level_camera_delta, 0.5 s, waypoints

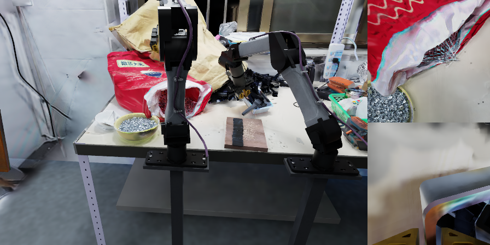R 283 451 1119, 35 88 32, 89 -42 17, 10. L -42 209 960, 3 89 46, 100 1 -8, 93. Camera 521, 0 47 88, 100 0 0

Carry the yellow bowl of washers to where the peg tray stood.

R496495498497503500520 L470523484497494494492
